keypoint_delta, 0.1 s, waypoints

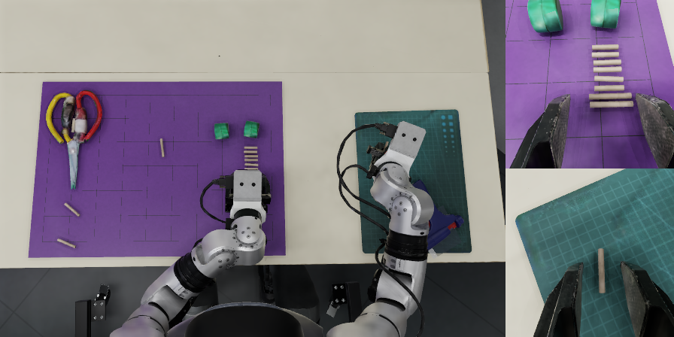R 285 837 192, 24 77 59, 93 0 -38, 26. L 6 834 133, 0 65 76, 100 1 -1, 49. Camera 864, 2 98 18, 100 -2 0

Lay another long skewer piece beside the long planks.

R501501500504499498496499501 L457482497518500495510500505
